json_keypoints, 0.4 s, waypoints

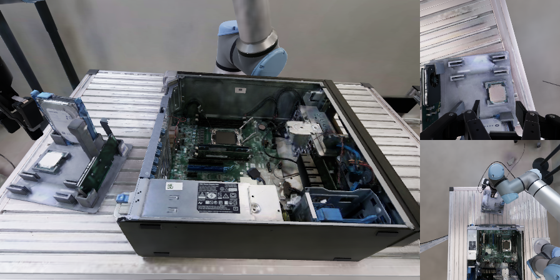R 417 -488 131, 0 0 -100, -31 -95 0, 58. Camera 760 -116 476, -69 5 -72, 2 100 6
{"arm": {"points": [417.3, -487.6, 251.3, 429.3, -450.6, 131.3, 405.1, -524.7, 131.4]}}

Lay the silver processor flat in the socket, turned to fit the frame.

{"arm": {"points": [409.9, -488.0, 165.6, 416.9, -449.5, 45.6, 402.9, -526.6, 45.6]}}
